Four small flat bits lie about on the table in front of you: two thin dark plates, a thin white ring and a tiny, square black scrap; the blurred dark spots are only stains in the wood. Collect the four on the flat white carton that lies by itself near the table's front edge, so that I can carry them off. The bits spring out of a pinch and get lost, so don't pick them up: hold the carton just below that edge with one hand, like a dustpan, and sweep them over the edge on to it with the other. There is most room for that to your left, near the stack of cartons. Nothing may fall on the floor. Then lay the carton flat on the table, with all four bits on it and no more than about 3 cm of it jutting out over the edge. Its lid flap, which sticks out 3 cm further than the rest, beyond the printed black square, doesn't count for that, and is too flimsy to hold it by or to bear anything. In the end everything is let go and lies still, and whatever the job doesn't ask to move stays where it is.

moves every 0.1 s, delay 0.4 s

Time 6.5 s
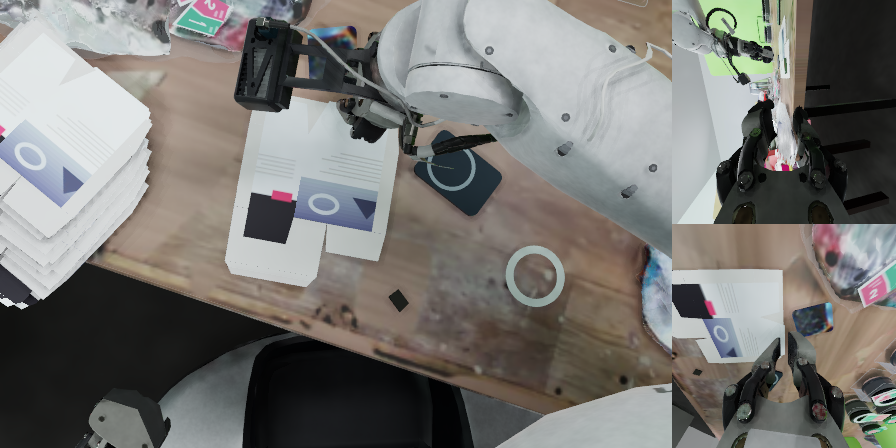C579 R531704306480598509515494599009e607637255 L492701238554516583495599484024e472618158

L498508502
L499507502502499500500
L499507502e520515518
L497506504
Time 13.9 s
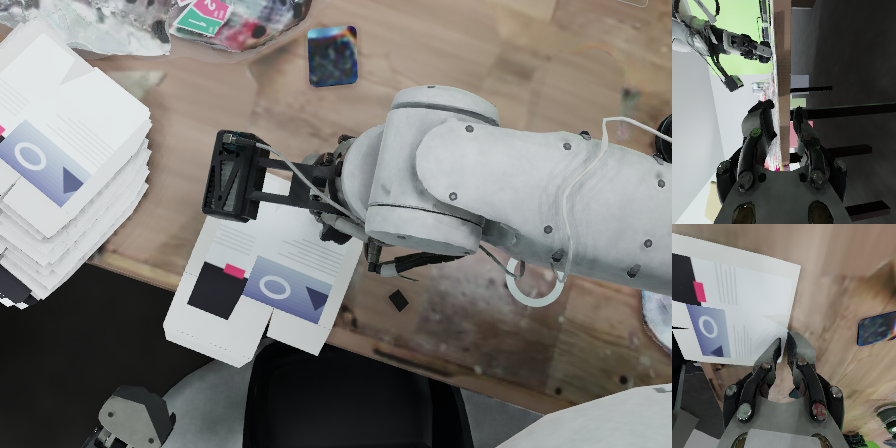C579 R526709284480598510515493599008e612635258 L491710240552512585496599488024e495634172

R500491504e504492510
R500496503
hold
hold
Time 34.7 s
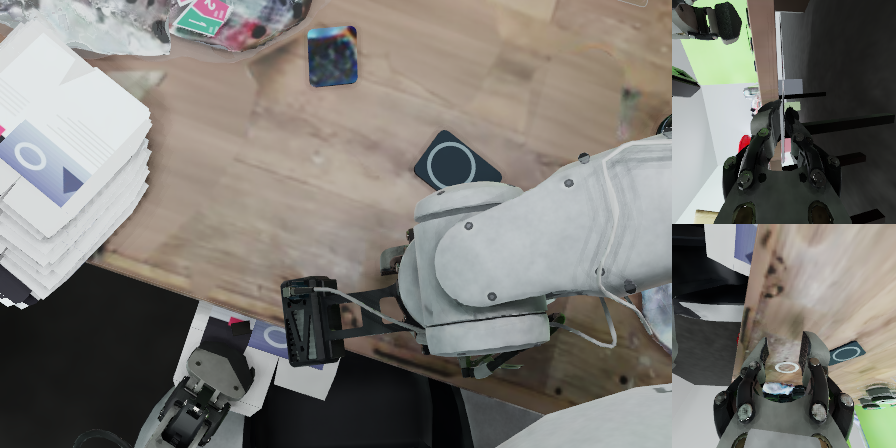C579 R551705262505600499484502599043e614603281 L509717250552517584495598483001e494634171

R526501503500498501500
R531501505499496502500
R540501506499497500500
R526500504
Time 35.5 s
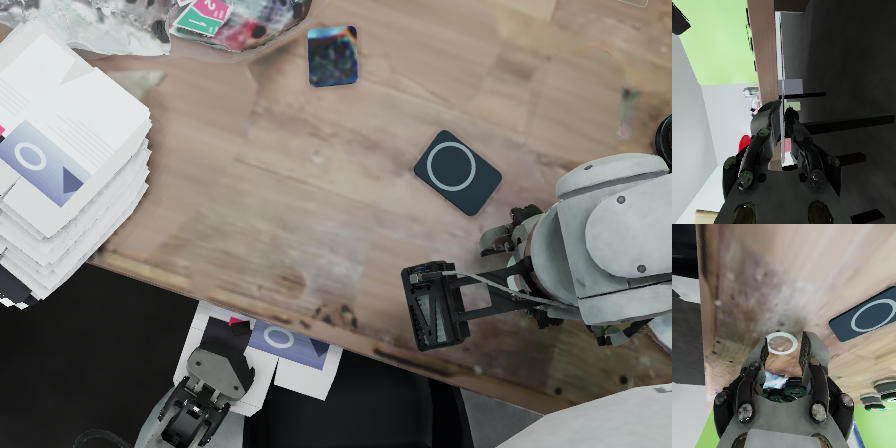C579 R573705268503600499476502597043e633596281 L509717250552517584495598483001e494634171

R517500502
R513503501500499501500
R511505500
R510506499
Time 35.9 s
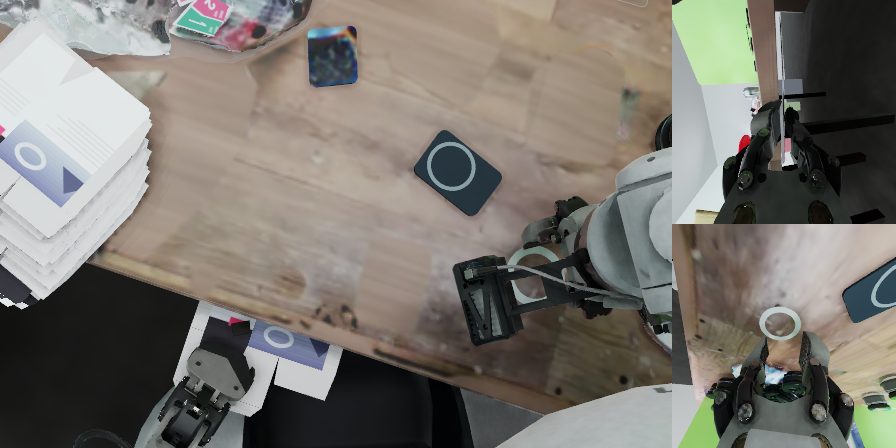C579 R582705270501600499472501596043e642594279 L509717250552517584495598483001e494634171

R508505499
R508505500499499500500
R508505499
R505503500
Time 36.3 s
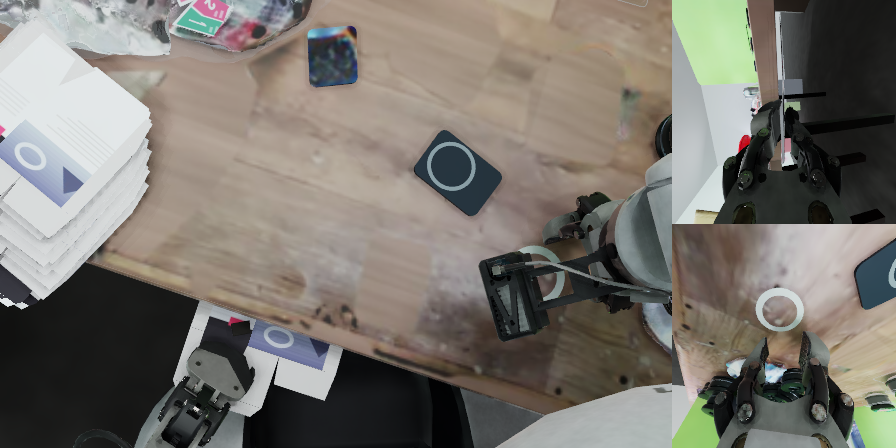C579 R587707271500600499471501596043e646593277 L509717250552517584495598483001e494634171

R503502499
R501503498
R501504498
R501504498
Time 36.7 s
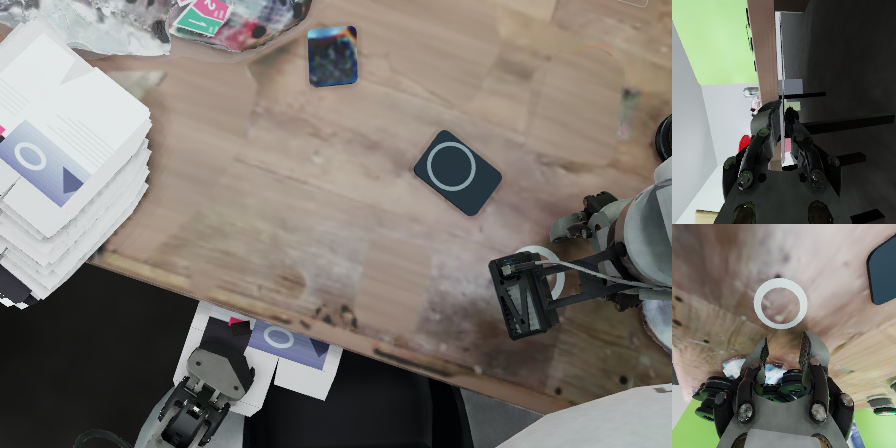C579 R589708271500600499470501596043e646593277 L509717250552517584495598483001e494634171

R501503498
R501502498
R501502498
R501502498
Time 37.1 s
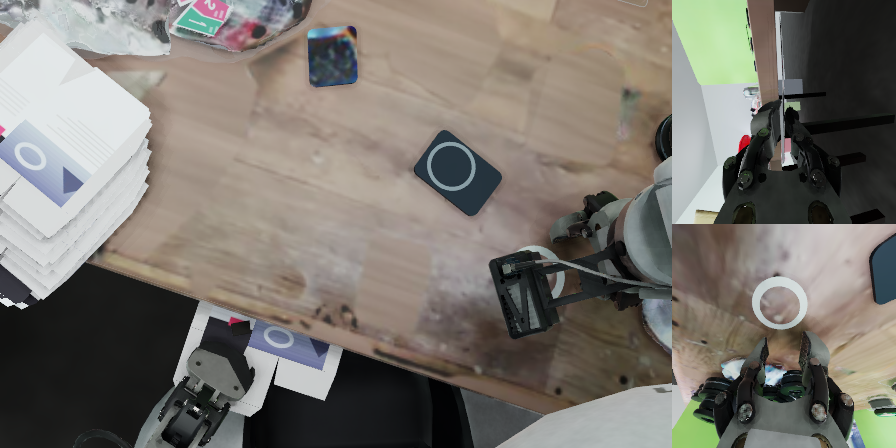C579 R589709272500600499471501596043e646593277 L509717250552517584495598483001e494634171

R501501498
R501501498
R501502498
R501502498
R501502498
R501501498
R501501498
R501502498
R501502498
R501500498 L499500500
R501499498 L497500500
R499499497 L493500500
R497500495 L490500500
R491500494 L488500501501500500499
R486500492 L486500501502500499499e515508513
R484500493 L483500502e519510517
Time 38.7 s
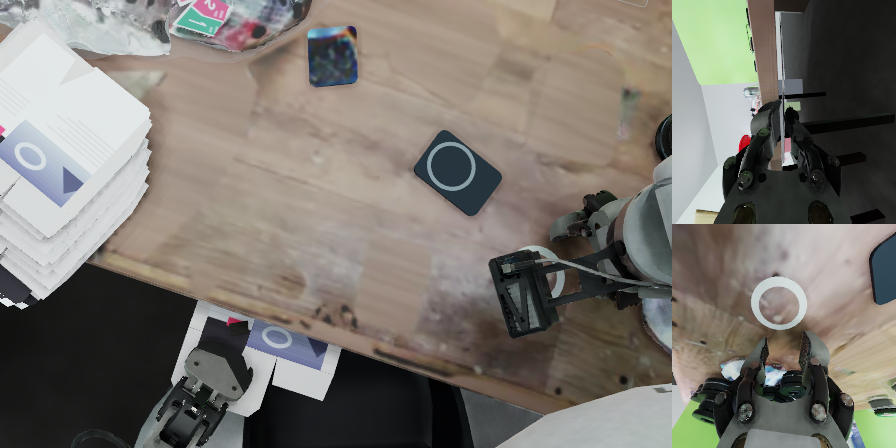C579 R589709272500600499471501596043e646593277 L507717250552517584495598483001e494634172

R484501494 L480500506502496500499
R484501496 L481500504502498500499
R484501497 L484500502
R484501498 L485500503
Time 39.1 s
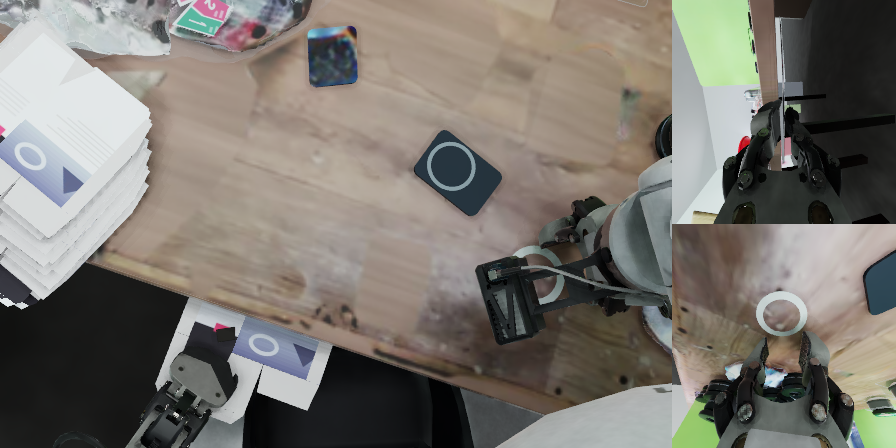C579 R584709270500600499470501596043e643595278 L503717249554516583496599484001e495636175

R484501498 L487500502502499500499e503506514
R484501497 L491500501e505505513
R484501497 L492500505502497500499
R484501497e491510500 L497500502
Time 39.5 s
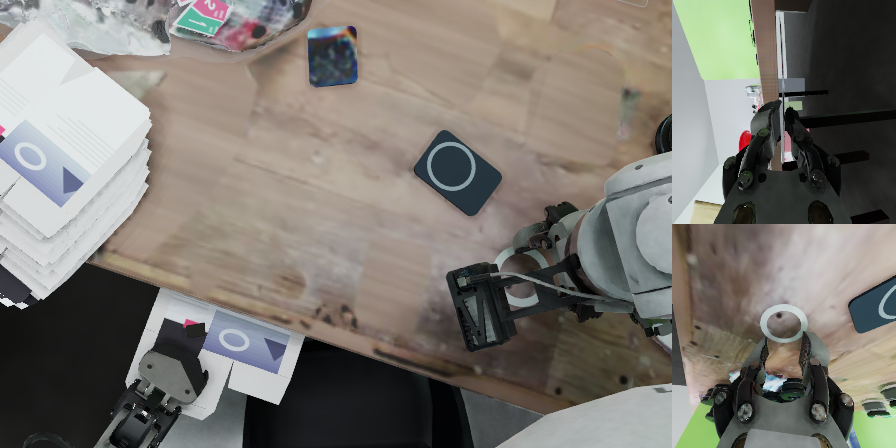C579 R578709269500600499470501596044e638597279 L497717249553514584496599485001e497638180

R484501497e491511499
R484501497
R485501497
R485501497
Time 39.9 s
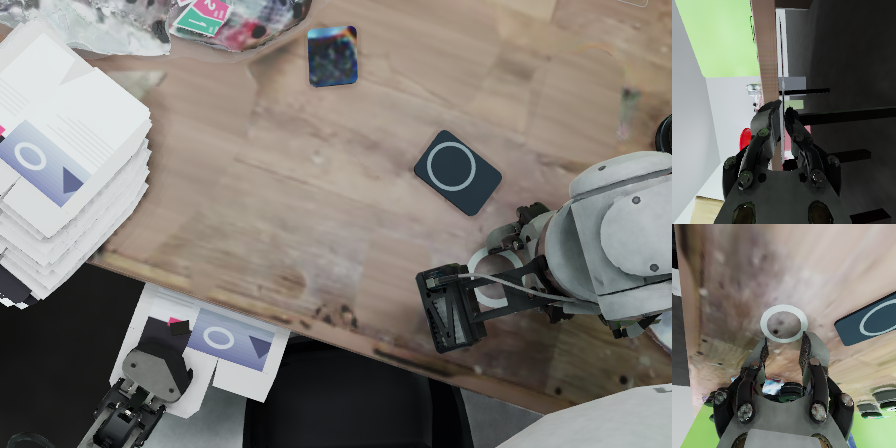C579 R572709268500600499471501596044e633599280 L494717249553514584496599486001e497640183

R485501497
R485501497
R485501498
R485501498
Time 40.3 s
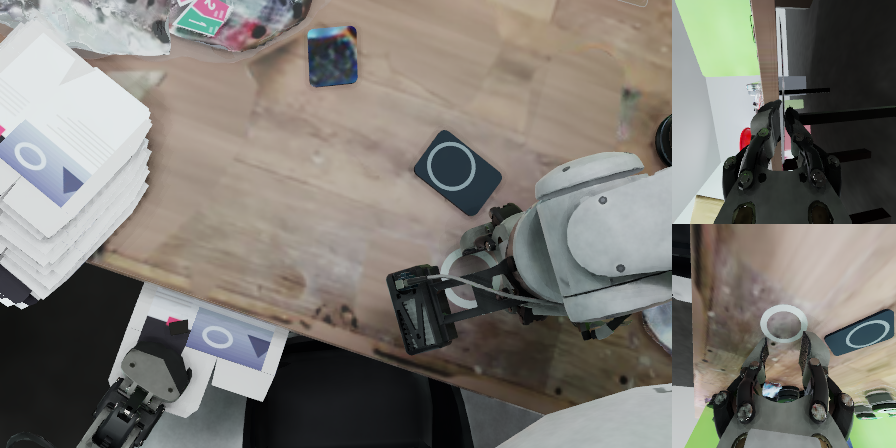C579 R566709268500600499470501596044e629602281 L494717250552513584496599486001e497640183

R485501497
R485501497
R485501497
R486501497
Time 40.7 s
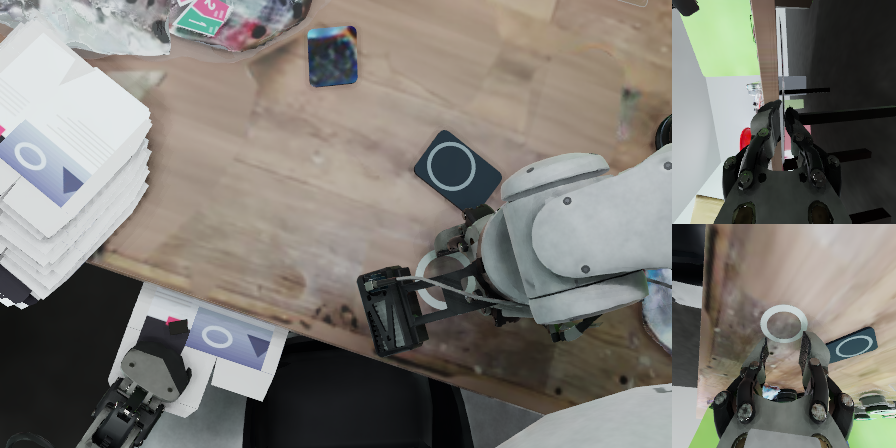C579 R560709267500600499470501595044e624604281 L494717250552513584496599486001e497640183

R486501497e491510497
R486501497e491510496
R485501496
R485501496
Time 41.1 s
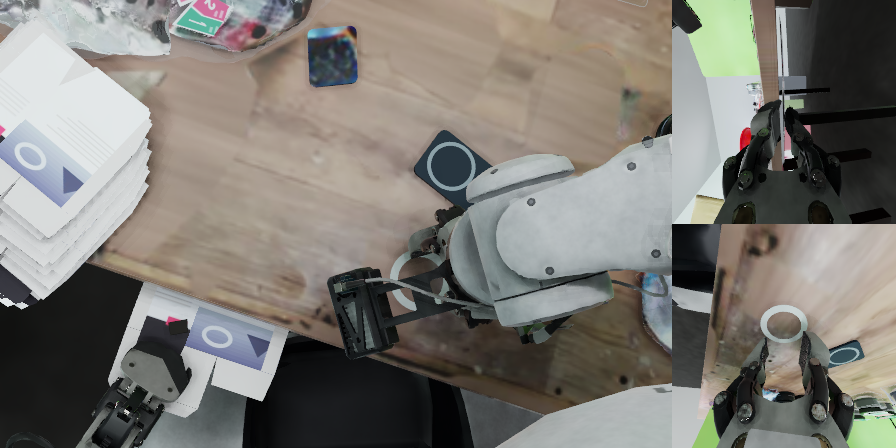C579 R554709267500600499470501595044e619605281 L494717250552513584496599486001e497640183

R486501496
R486501496
R486501495
R486501495
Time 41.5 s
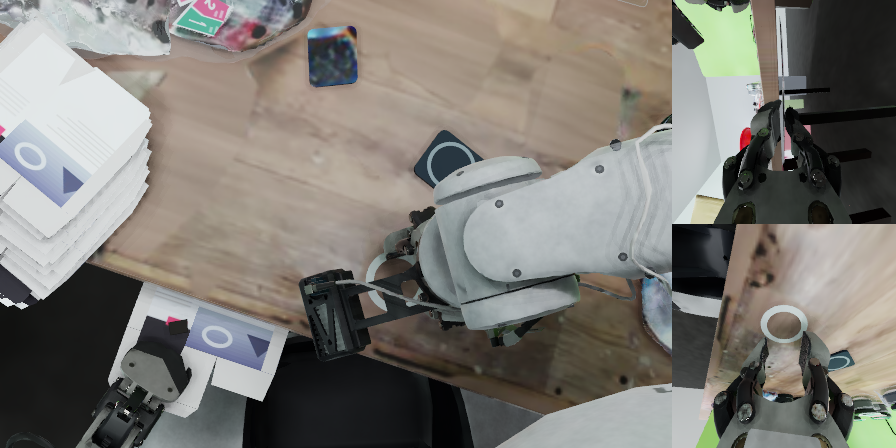C579 R547709266500600499471501596044e614608280 L494717250552513584496599486001e497640183

R487501495
R487501496
R486501496
R486501495
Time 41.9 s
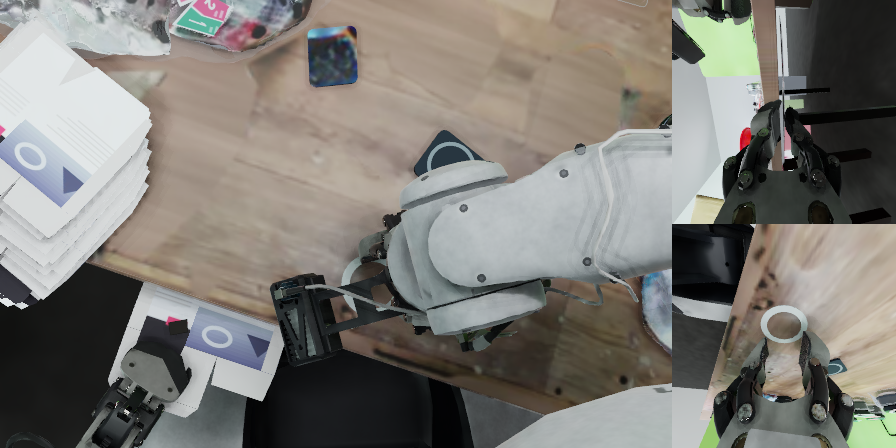C579 R542709265500600499470501595044e610609279 L494717250552513584496599486001e497640183

R486502494
R487502494
R487501494
R487501494
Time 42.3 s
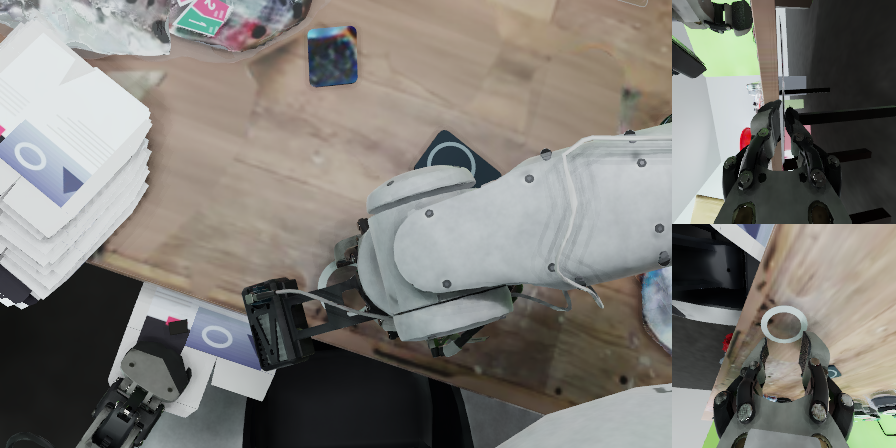C579 R536709264500600499470501596044e604610278 L494717250552513584496599486001e497640183

R486501494
R487501493
R487502493
R487502493
